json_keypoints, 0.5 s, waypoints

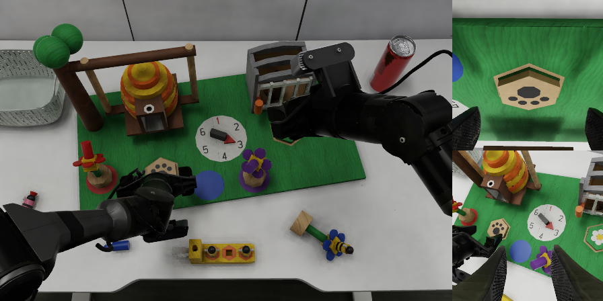R 322 -89 322, 47 52 -71, 51 -82 -27, 34. L 308 131 62, 57 12 -81, -19 98 1, 81. Camera -1 -8 889, 41 1 -91, 2 -100 0
{"right": {"points": [265.9, -152.0, 407.2, 308.4, -67.2, 328.9, 335.8, -111.3, 314.6]}, "left": {"points": [239.4, 117.2, 159.2, 298.2, 180.7, 62.0, 317.2, 81.3, 61.1]}}

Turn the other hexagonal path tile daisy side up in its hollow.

{"right": {"points": [265.9, -152.1, 407.3, 308.1, -67.1, 329.1, 335.8, -111.5, 314.6]}, "left": {"points": [241.3, 114.1, 160.1, 300.9, 177.5, 62.9, 320.0, 77.2, 62.9]}}
